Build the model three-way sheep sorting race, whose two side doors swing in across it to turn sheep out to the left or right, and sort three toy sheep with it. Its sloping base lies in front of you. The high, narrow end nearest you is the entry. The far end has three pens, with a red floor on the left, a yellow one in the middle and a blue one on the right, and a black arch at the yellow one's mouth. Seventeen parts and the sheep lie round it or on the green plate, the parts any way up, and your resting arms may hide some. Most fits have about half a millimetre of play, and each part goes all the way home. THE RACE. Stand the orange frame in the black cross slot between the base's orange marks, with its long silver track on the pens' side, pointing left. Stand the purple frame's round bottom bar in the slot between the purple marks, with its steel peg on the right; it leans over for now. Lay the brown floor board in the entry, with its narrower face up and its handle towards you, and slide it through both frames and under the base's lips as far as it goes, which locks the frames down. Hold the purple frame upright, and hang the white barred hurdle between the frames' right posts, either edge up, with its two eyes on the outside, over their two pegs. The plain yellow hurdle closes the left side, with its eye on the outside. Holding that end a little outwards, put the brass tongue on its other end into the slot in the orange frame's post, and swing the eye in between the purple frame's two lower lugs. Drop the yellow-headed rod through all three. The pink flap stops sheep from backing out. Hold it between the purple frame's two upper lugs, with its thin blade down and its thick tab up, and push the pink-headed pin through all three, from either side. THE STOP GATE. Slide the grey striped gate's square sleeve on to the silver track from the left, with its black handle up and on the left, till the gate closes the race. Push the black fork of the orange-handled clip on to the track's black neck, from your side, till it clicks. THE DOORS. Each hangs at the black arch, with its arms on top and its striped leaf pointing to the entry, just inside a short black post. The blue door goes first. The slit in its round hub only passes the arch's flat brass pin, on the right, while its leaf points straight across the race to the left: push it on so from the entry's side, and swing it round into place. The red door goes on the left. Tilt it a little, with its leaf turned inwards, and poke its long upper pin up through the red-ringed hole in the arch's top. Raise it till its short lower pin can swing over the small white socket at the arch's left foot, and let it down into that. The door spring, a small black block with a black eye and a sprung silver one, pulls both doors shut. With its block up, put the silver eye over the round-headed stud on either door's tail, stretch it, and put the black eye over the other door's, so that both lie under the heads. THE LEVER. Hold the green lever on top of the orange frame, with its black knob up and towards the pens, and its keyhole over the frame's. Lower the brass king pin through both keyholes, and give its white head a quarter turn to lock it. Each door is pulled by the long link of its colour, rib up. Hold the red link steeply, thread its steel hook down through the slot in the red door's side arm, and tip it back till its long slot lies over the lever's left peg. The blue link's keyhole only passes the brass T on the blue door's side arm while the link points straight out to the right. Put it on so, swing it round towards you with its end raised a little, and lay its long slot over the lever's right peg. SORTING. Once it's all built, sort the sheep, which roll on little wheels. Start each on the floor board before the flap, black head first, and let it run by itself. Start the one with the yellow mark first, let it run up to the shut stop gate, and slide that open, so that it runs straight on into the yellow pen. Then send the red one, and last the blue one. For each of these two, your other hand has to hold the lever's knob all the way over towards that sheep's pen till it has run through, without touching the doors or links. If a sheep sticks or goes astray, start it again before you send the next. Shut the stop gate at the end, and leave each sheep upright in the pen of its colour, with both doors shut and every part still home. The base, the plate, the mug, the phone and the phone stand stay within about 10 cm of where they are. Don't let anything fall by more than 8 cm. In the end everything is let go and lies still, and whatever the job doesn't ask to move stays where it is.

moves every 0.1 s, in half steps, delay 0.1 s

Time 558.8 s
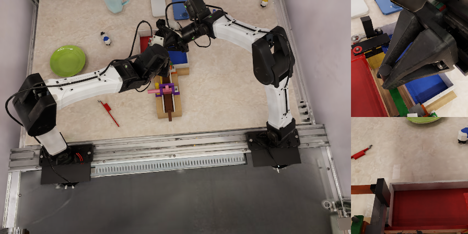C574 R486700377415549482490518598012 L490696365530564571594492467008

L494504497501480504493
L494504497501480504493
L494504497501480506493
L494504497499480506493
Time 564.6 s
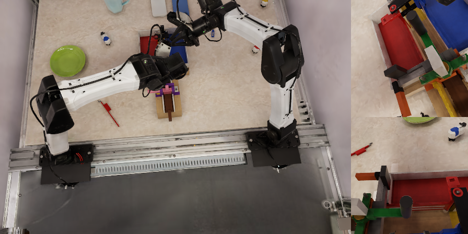C574 R495694380415549484491517598024 L478693353488577563585541467029

R499510496 L447462492482542529520
R498510498 L447464492482544529500
R500510498 L447468490483544527500
R500510498 L447472488483546527500
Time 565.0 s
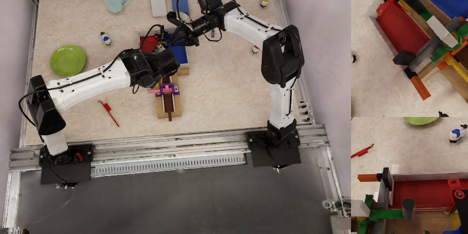C574 R495694380415549483491517598024 L472692351487581558571548449049

R500510500 L450474487483546525500
R500510500 L452474487481546525500
R500506502 L450476485482546523500
R500506502 L450478485482548523500
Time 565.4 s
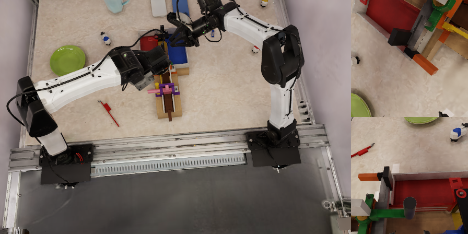C574 R495695379415549483490518598024 L466692349487585551551550430049

R500506502 L449484480482548523500
R500506502 L453484481482550521500
R500506502 L455486479480550519500
R500506502 L455490479481550517500
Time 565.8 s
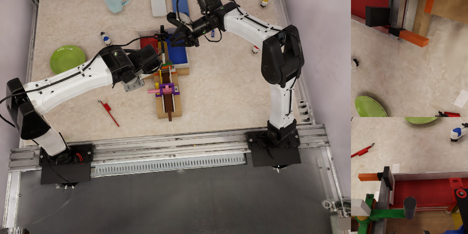C574 R495695379415549483490518598024 L460692345486589544527546416049

R500506502 L453492477481552517500
R500506502 L456494476481552515500
R500504502 L458496474481552513500
R500506502 L460496474482552511500
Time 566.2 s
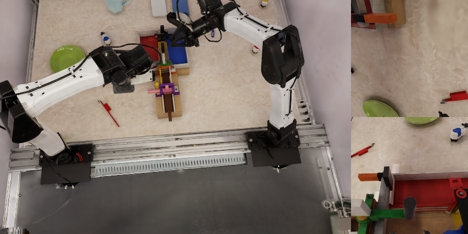C574 R495695379415549483490517598024 L454694341487592537502538407049

R500504500 L458500474480554511500
R500504502 L460502472480554511500
R500506500 L460506472480556509500
R500504500 L461508468480556509500
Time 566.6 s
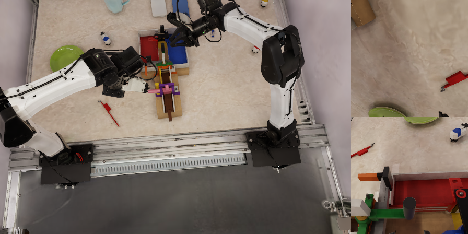C574 R495695379415549483490517598024 L447697337487595529474525407049

R500504500 L461510468480554507500
R500504500 L463508469481552503500
L465510469482552501500
L465510467482554501500
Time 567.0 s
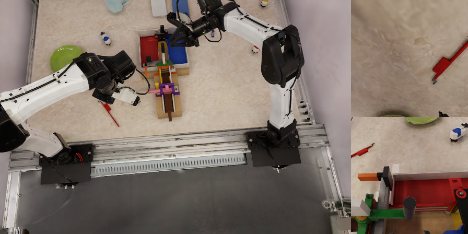C574 R495695379415549483490517598024 L441700332487597522453513413049

L471510468482554497500
L478508474485548495500
L484506479487542494500
L494498489493530493500
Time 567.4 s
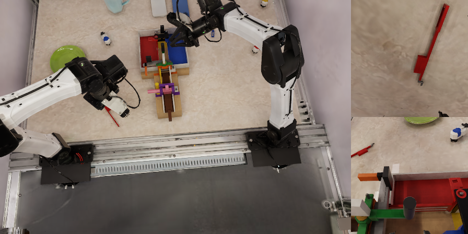C574 R495695379415549483490517598024 L435704326489598513432502427049

L496498491495524493500
L495496493498518491500
L491500492497516493500
L489500492498514491500
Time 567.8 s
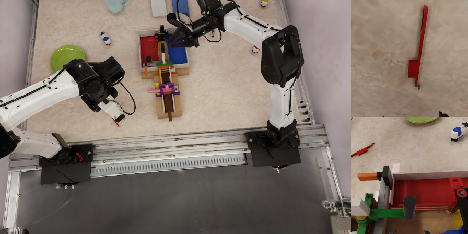C574 R495695379415549483490518598024 L434705324490599510425499434049

L491500492498514491500
L493498493498512491500
L496494497498508491500
L500492500499504492500
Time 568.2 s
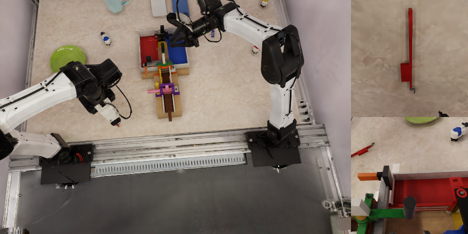C574 R495695379415549483490518598024 L432706322490599509421498439049

L502492502501502492500
L502492502501502492500
L502492502501500494500
L502492502501500492500
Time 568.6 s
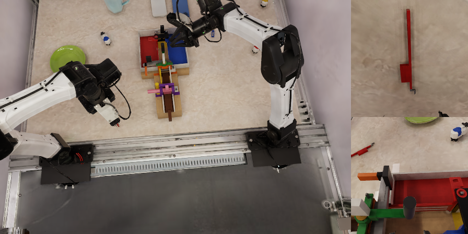C574 R495695379415549483490518598024 L432706322491599508420498440049

L502494502501500494500
L502496502
hold
hold
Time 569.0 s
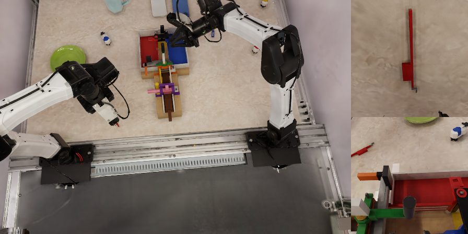C574 R495695379415549483491518598024 L432705322494599509420500440049

hold
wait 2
L504530511502500498500
L509556520505500497500
L509556520505500497500
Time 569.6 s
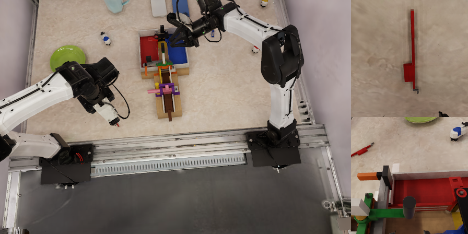C574 R495695379415549483491518598024 L432708323494599509420501440049

L509558520
L507556518504500499500
L504544513
L502544513
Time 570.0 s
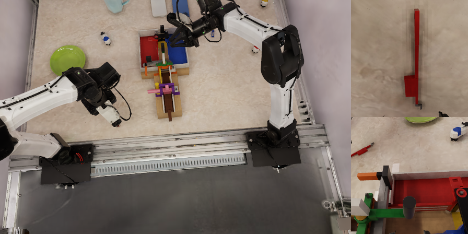C574 R495695379415549483491518598024 L432715324495599509420501440049

L503540515
L502532513
L500534510
L502530511
